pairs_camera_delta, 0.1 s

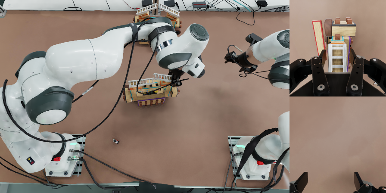R 478 -165 945, -4 8 100, 85 52 -1, 88. L 131 -85 869, -11 33 94, 13 94 -32, 51. Camera 1044, -1 -33 -95

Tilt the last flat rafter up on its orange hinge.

L: position x=+1 y=+0 z=+0 rotation rx=-0.1 ry=+0.1 rz=-0.1
